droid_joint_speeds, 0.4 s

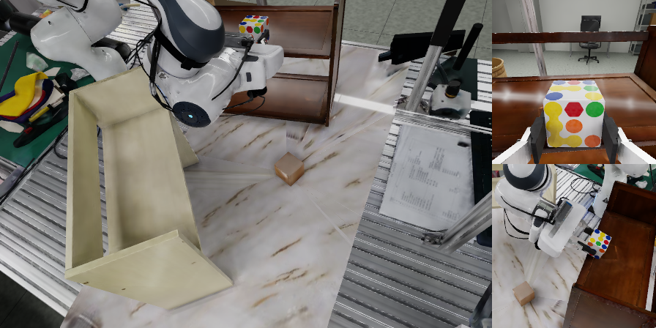R joints -23 12 9 -121 66 83 -92, 499 118 314, -11 97 -19, 99 11 0, 55. Camera 857 -445 771, -38 40 -84, 88 45 -18

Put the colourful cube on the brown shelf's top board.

[-0.01, 0.06, 0.03, -0.07, 0.06, -0.09, -0.10, 0.82]
